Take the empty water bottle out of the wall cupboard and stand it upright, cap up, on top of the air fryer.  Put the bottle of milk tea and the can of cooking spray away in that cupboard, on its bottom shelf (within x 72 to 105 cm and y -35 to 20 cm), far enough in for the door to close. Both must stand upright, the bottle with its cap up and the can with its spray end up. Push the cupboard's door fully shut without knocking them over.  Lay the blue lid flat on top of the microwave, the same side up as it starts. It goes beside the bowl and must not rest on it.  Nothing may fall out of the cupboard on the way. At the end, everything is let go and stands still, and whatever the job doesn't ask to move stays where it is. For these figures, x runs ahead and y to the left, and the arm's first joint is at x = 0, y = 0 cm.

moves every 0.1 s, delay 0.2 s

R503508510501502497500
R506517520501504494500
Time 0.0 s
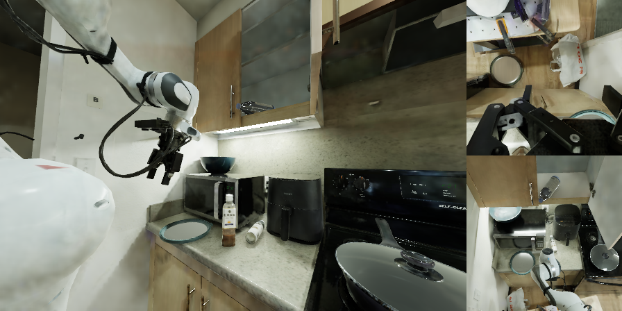C497 R440516363476596486418488556088e427436258

R509526529502505491490
R511532534501506488490
R514534536501506487493
R513527529500505489500
R513527529501505489494
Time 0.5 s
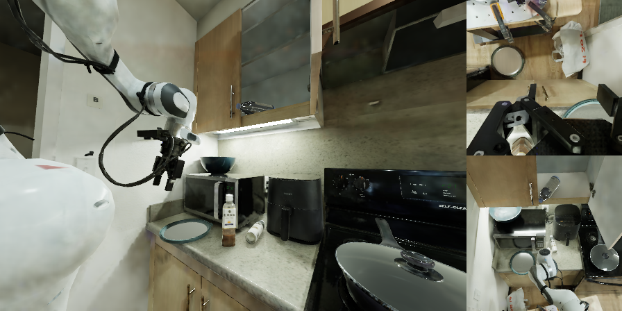C497 R441523371482598491420491559078e428434262

R514527531502506489494
R515529535503506488495
R512525528502505490500
R512527529502505489493
R513528531503505489493
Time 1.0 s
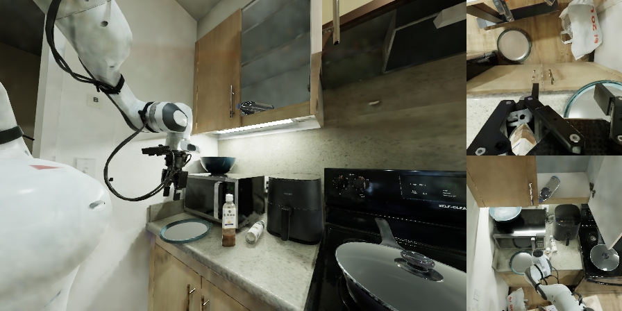C497 R445533383494600495422499563071e429431273

R514530535505506488500
R511525529504505490500
R511527529504505490493
R512529531505505490493
R513532535507505489495
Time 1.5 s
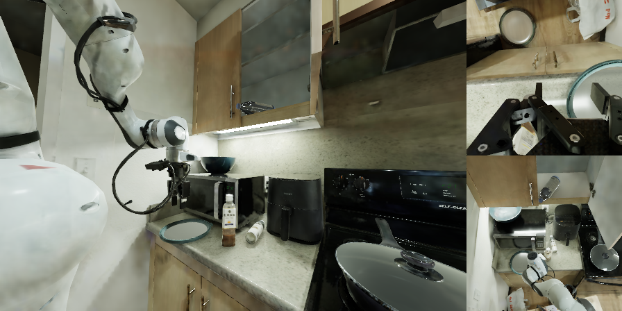C497 R448544393506600500426505567063e431430284

R510526528505504492500
R510528528506504492492
R512529530508505492492
R513530533510505491495
R513535534511505492491
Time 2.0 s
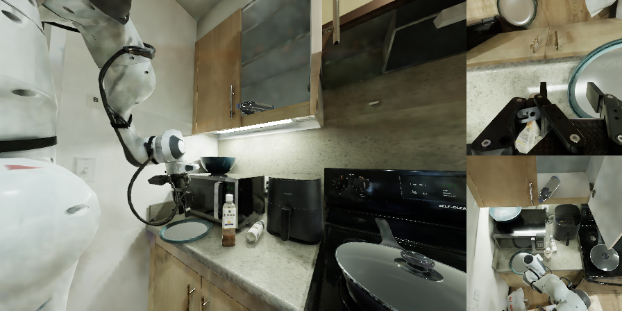C497 R452554403518598507430508571052e435430296

R513537535513505493491
R513536534513504494494
R512534531511503497500
R510529527508503499495
R510524523507503499495
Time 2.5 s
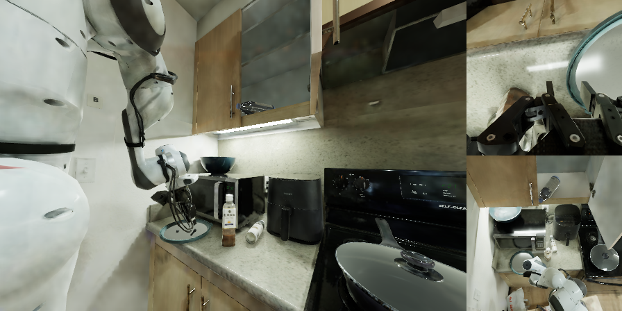C497 R457567412530593520433505574040e442433309

R508519521506502499500
R506515518505501499500
R503510515503501500500
R502507513
R502506512
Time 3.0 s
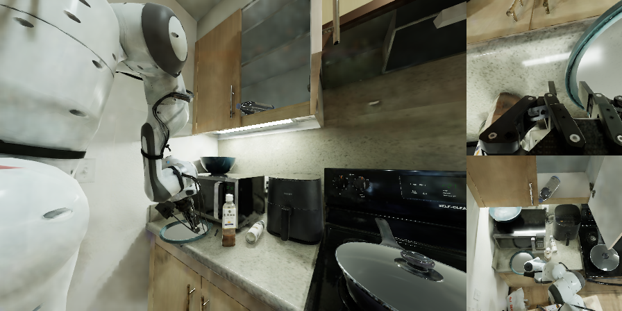C497 R460575417532591526435501576035e450437319

R503507511
R503508510
R503509510
R502506510
R501504509
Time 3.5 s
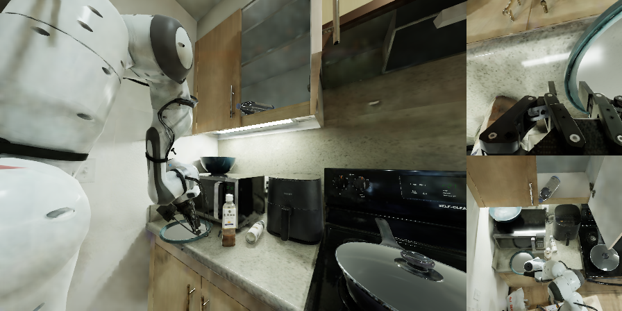C497 R461578418532591526435501576035e452438322

R501501509
R501500508
R501499507
R501499507
R500499506
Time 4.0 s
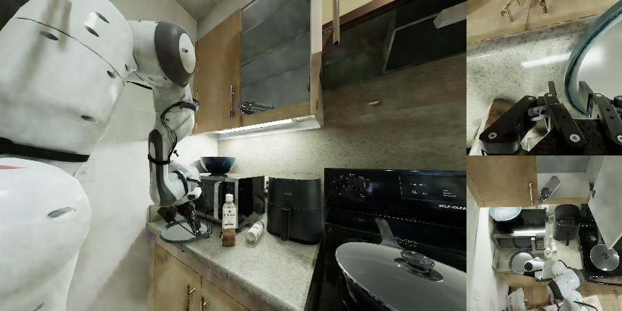C497 R461580419532591526436501576035e453439323

R500500504
R500500502
hold
hold
hold
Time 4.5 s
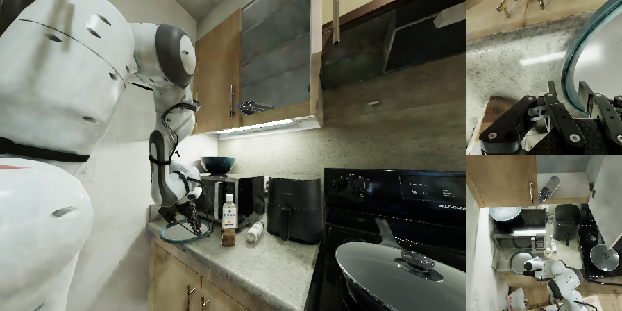C497 R461580421532591527436500576035e453440324

hold
R499502500
R499504501
R499507501
R499509501
R500508501
R500509501
R500509502
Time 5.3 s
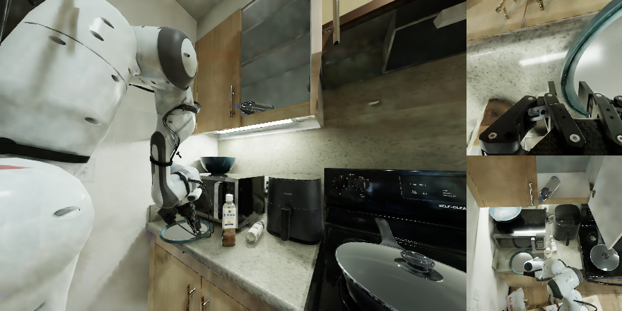C497 R461581421532591527435500576035e453441325

R500507502
R499508501
R499508501
R499507501
R499507501
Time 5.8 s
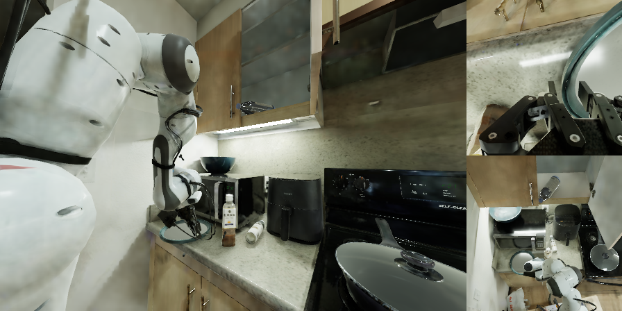C497 R461584421532591527435500576035e454442327

R500508502
R500507502
R500508501
R499511500
R500500500500500500500
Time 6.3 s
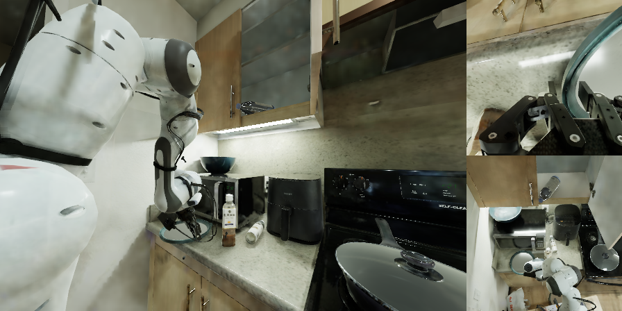C497 R461586421532591527435500576035e455443329

hold
hold
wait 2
R500500500
R500500500500500500465
R500500500500500500465
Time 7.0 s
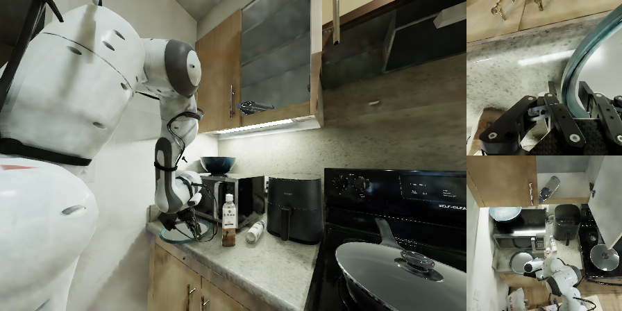C497 R461586422533590528435500576035e455443329

R500500499500500500468
R500500498500500500479
R500501498499500500488
R500501498499500500493
R500501498499500500493
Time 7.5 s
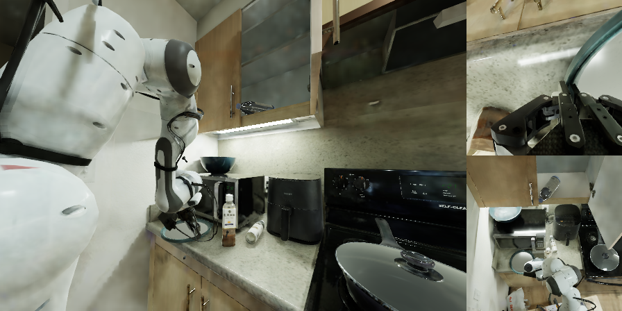C497 R461586422533590528435499576007e455443329

R500501498499500500493
hold
hold
hold
hold
R499497498498499501493
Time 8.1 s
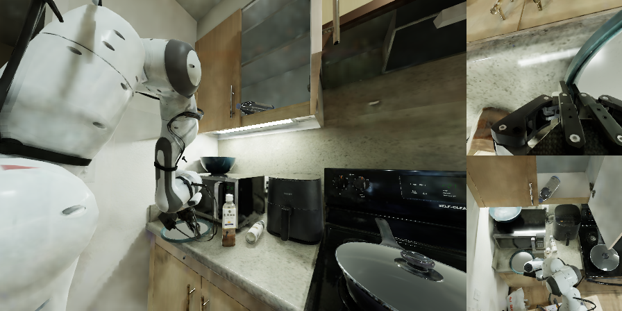C497 R461586422532590528436499577006e455443329

R499493497496499502493
R497492495496500502493
R496491493497500502493
R495491490
R494490486
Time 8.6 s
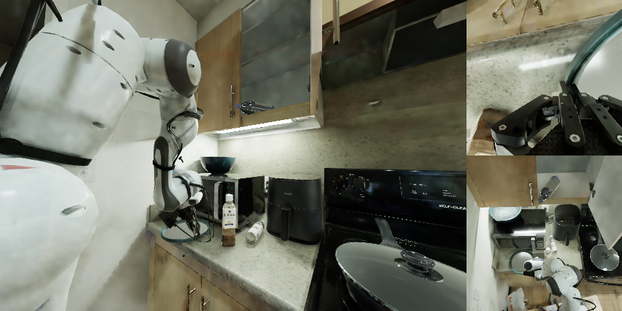C497 R460585422530592524436500577006e454443329

R493489484501499498493
R493486483
R495482485503500497493
R496478488504500497493
R498472492505501496493
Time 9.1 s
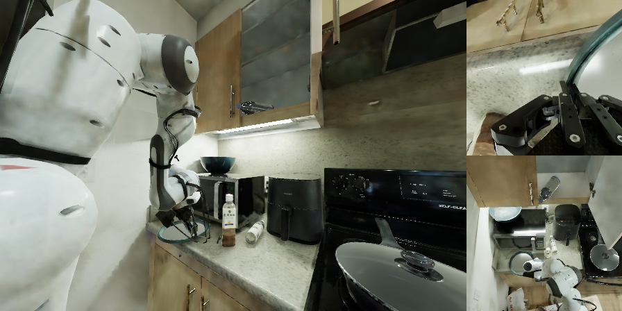C497 R458585419529593523435501576006e453442327

R499467494506501496493
R499471497506501497494
R500476497505502497494
R500482498504502498494
R499486498504502499494
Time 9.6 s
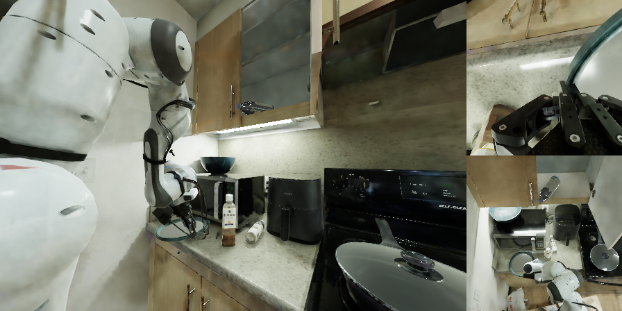C497 R457580417531592526434502575006e451439322

R499488499503502499494
R499488500503502499494
R499489500503502499494
R500491500502502499494
R501495499
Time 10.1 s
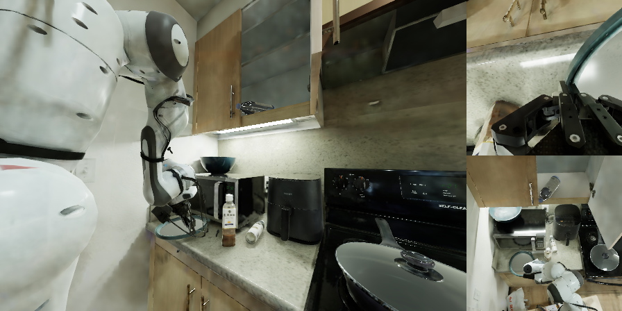C497 R457578416532591527434501575006e449437320

R502498499
R503501499
R502502500
R502502501
R500502501
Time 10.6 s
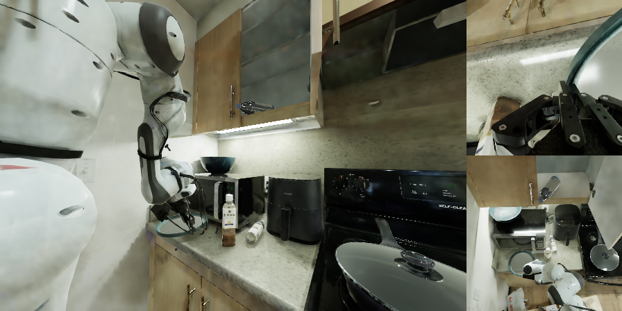C497 R457575416533590528435500576006e448436318

R500502502
R499502502
R500502502
R500502502
R500502502
R500502502
R500502502
R500501502
R500501503
R500500503
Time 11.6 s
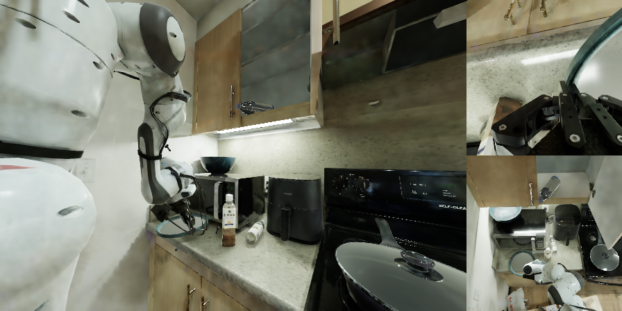C497 R457576415533590527436501577006e448436318

R500500502
hold
hold
hold
hold
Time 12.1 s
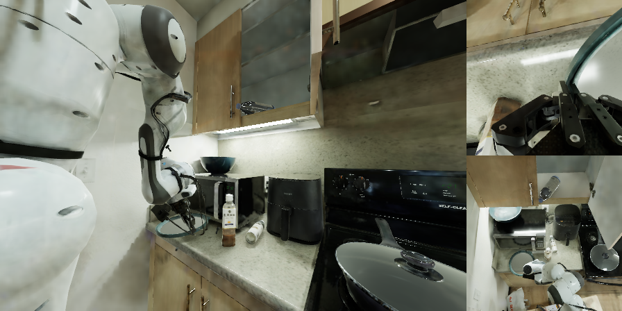C497 R457576416533590527436500577006e448436318

R501492500
R501485499
R502464498
R504445496
R506426493
R507416488502499497494
R507413482501499497494
R507414479501499497494
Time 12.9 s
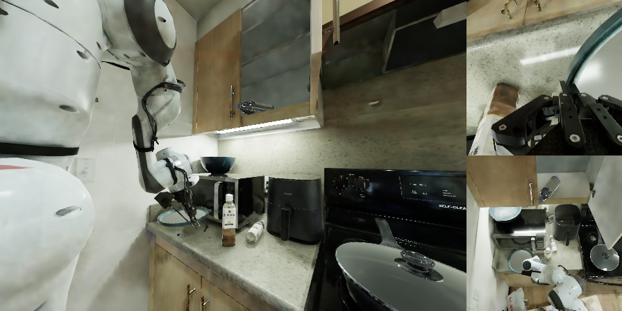C497 R457563419531591527436499577006e444434311

R506416479500498497494
R507418481
R512420486
R516420492
R523427502
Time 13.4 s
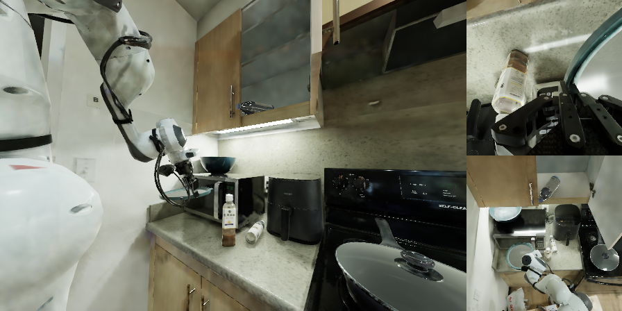C497 R460533416533591527436500577006e433430290

R529435509
R534455517
R537473523
R537488526
R538498531
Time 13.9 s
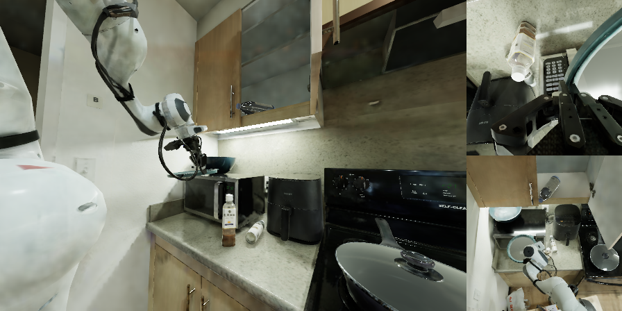C497 R469509418534589529435500576006e431430283

R540502534
R542502536
R534500529
R535499530
R537498531
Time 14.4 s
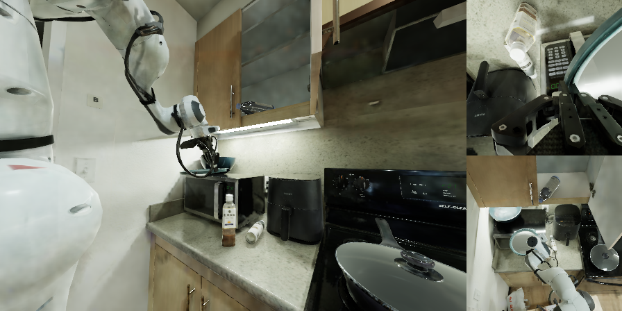C497 R481508427532591527436500577006e437430293

R542498534
R535498528
R537499530
R539499532
R543498535
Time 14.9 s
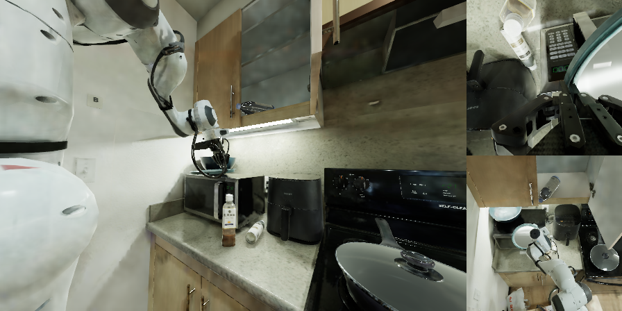C497 R492509436531591527436499577006e443431303

R536498528
R538499529
R539500530
R543499533
R535499527
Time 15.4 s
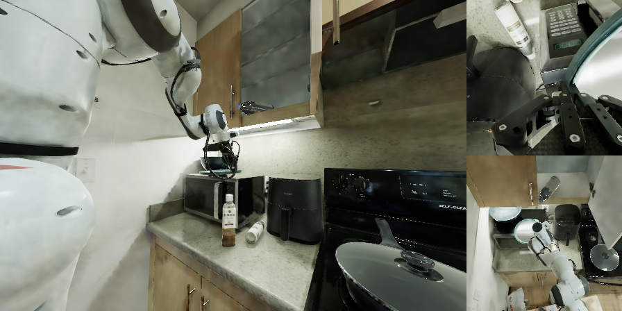C497 R503510445531591528436499577006e450435313

R535500526
R533501525
R532500524
R526500519
R523501517
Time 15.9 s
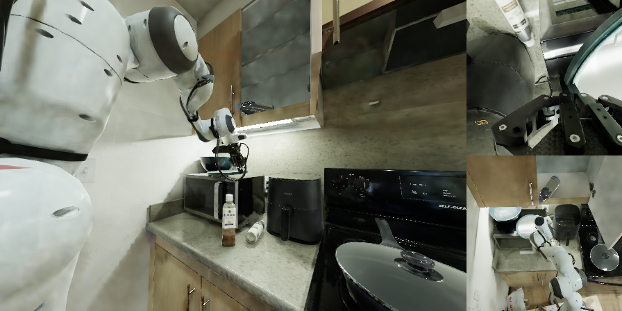C497 R514511453531591528436498576006e456439322

R520502514
R519502512
R518502510
R516503509
R514503507
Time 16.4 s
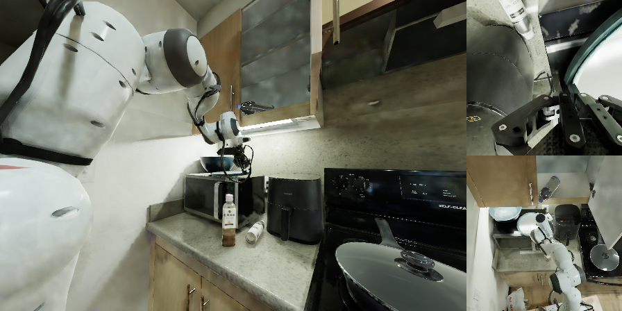C497 R519513458531591528436498576006e460443327

R513504506
R512502504
R511503503
R510504502
R509504501
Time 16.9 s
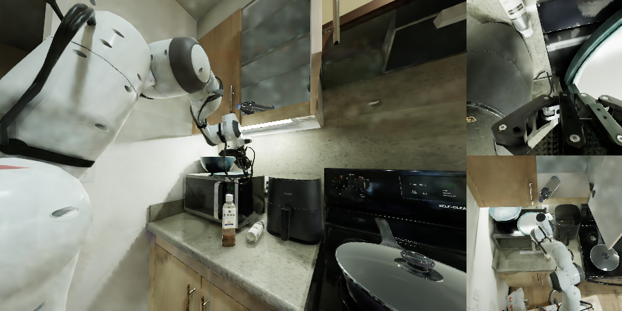C497 R521515460531591528436498577006e461445329

R509503501
R509502501499500497494
R509502501499500497494
R509502501499500497494
R509502501499500497494
R508501501
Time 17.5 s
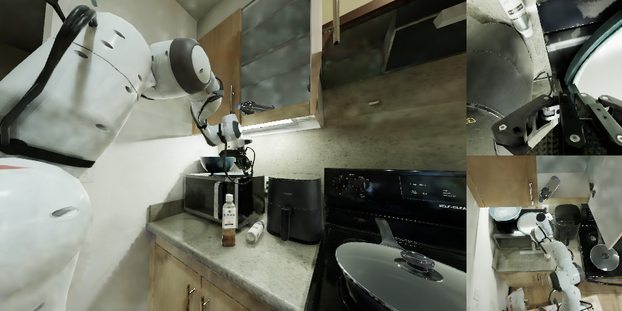C497 R521515460531591528436498576006e461445330

R506501502
R503501501
hold
hold
hold
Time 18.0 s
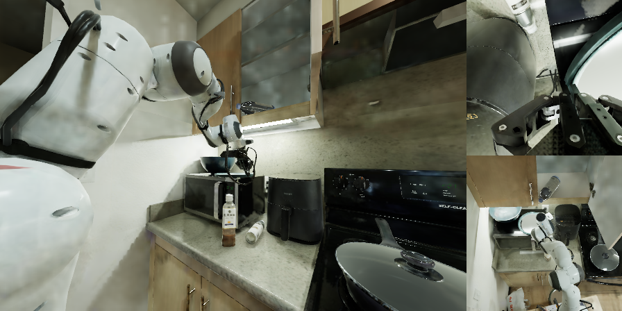C497 R524516461533590528435500576006e462446331

hold
R499500500500500500520
R499500500500500500520
R498500500500500500519
R498501500501500501509
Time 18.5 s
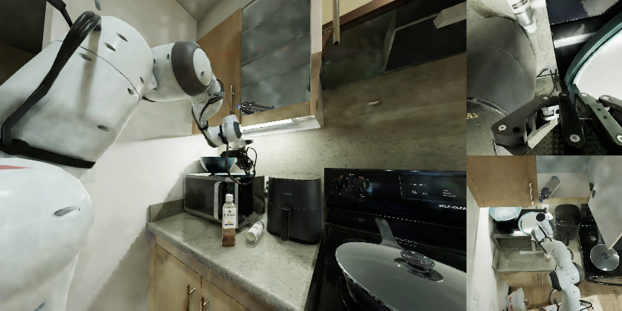C497 R524516461533590527435501576012e462446331

R497500500
R498500500
R498500500
R498500500
R498500500
R498500500
R498500500
R497495498
R496490496
R494477492
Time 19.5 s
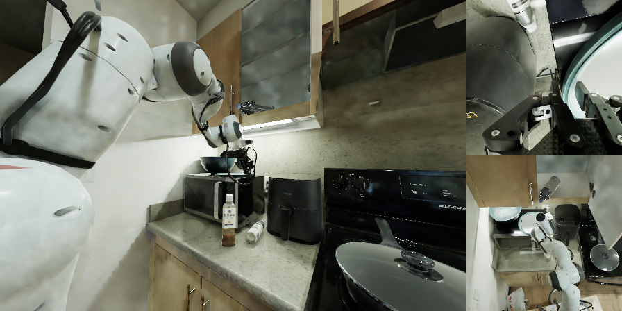C497 R524516461533590528435500576027e462446331

R492463488
R487453483504499505500
R483448477507499509500
R482448473510498514500
R483450469513497516500
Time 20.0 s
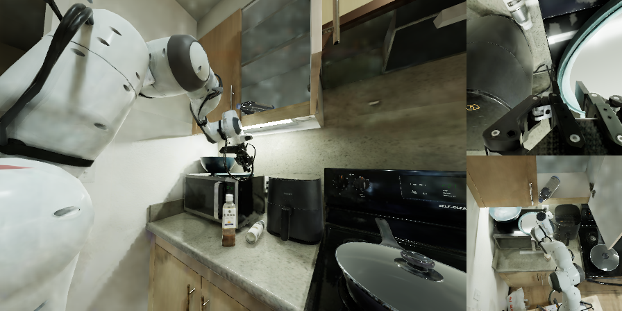C497 R522508461531590532436494577027e460444328

R484451471515496517509
R485452474517495517509
R486453477518495516515
R487453480518495516508
R488454482519495515514
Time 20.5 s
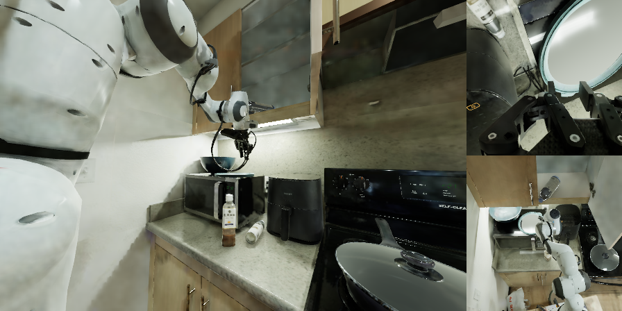C497 R517489455509586550441464572037e457437316

R488454483519495515508
R488455483519495515513
R488455483519495515507
R488456482519494515507
R488455482520494515500
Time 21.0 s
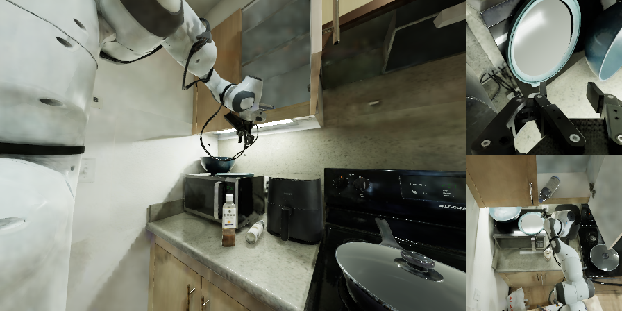C497 R514471452489569571451434557057e453433308

R488456482520494514500
R488456482520494514500
R488457482521494514500
R488457482521494514500
R489457483522495514500
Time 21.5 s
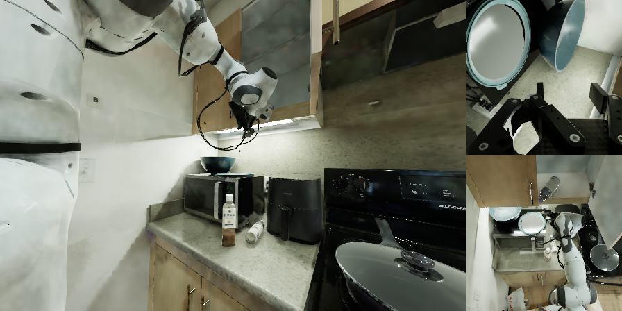C497 R511455449473544586467412535062e451432303

R489457483522495514500
R489457484522495513500
R490458484522496513500
R491458485523496513500
R492458486523496513500
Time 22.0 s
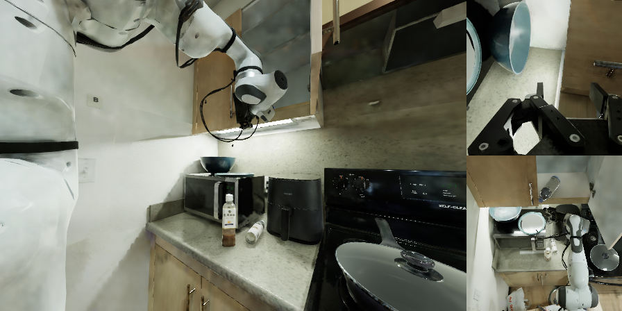C497 R509439446464512592487401508062e450431300

R493458488523497513500
R495459490523497513500
R496464492520498511500
R497470494517498509500
R497481496512498504500
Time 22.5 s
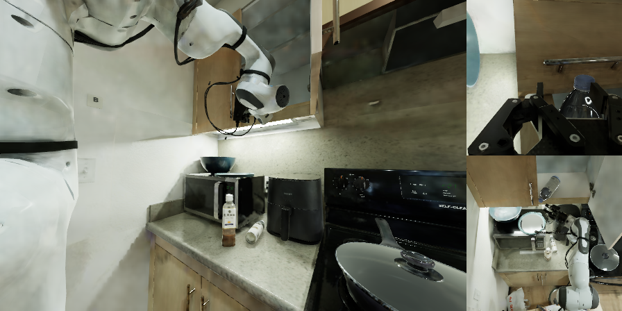C497 R509425444462479590508402480062e450431299

R497489497508498501500
R497494497505499499500
R498495497503499498500
R497495497503499498500
R497495497503499498500
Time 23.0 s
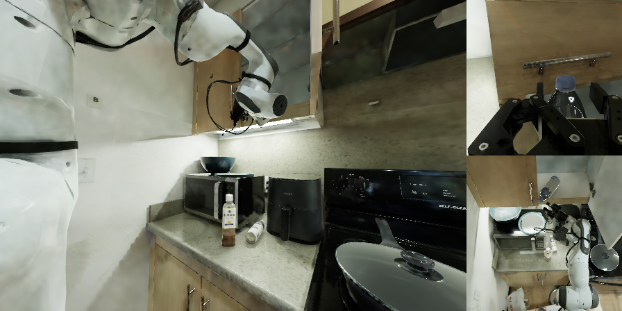C497 R509420443464467587516406470062e450431299

R497496498502499498500
R498498499
hold
hold
hold
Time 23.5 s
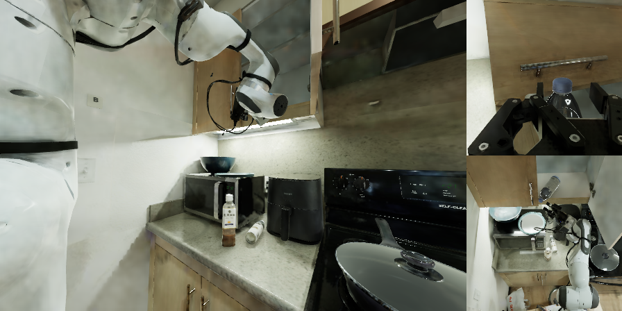C497 R508419443463465586514406469062e450431299

hold
R500499503
R500498506
R500495514
R501492522500501500500
R502489529
R503488533
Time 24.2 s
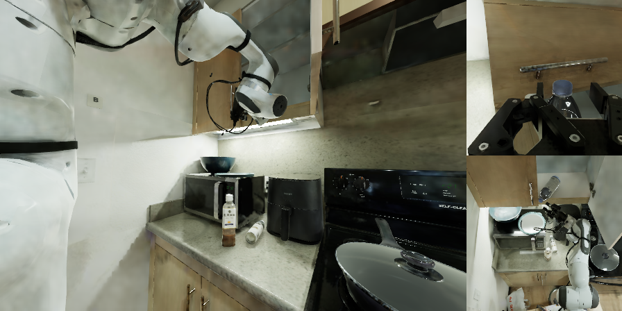C497 R507418443462465586514406468062e451431300

R503489531
R503490528
R504492521
R505493516
R506495512
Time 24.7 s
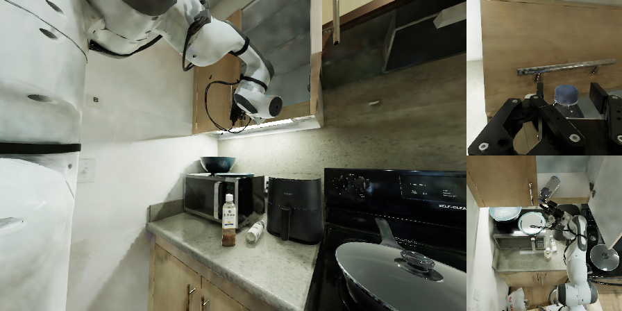C497 R505416451461465585513406468062e453432303

R506495509
R505496508499502501460
R505496508499502501460
R505497507499502501460
R504497506499502501460
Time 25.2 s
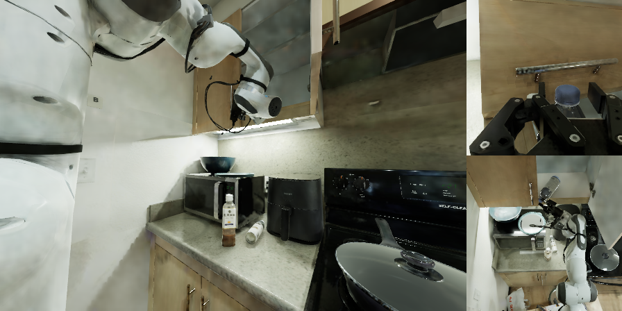C497 R505415453461465585513406468053e454433305

R503498504499501501462
R502499502499500501468
R502499500500500501468
R501499499500500501468
hold
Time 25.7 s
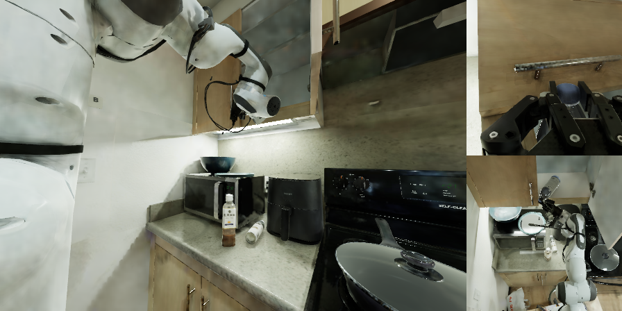C497 R506414455463466586513406468032e454433306

hold
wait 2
R499498496
R499495494
R498489488
R497483482
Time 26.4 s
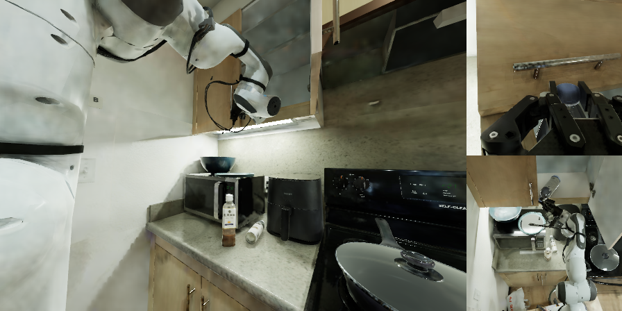C497 R507414455464465586513406468032e454433306

R495482480
R494484480
R494491485
R495498489
R495504492
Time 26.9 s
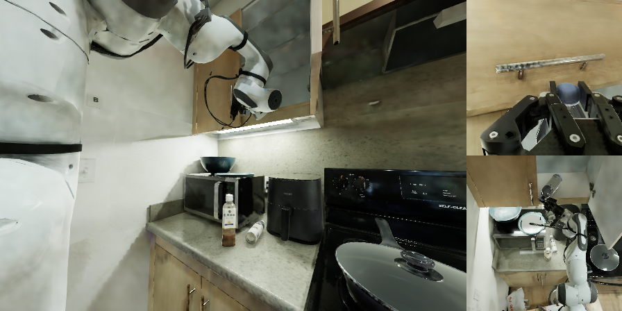C497 R507408451464464586514407467032e453432304

R496506493
R496506494
R496506494
R496506494
R495504494
R495502495
